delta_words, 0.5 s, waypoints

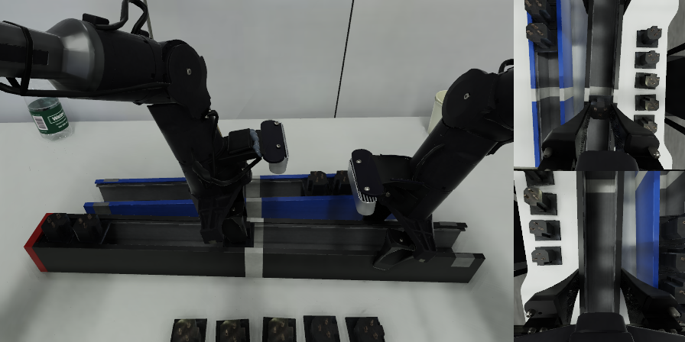R 166 385 305, -28 96 -1, 2 1 100, 62. L -26 354 312, 29 96 -1, -1 -1 -100, 32. Camera 435, 0 65 76, 100 0 0

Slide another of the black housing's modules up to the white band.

R left 1 up 1 tipaway 0 open 20 L right 18 down 5 tipleft 1 open 49
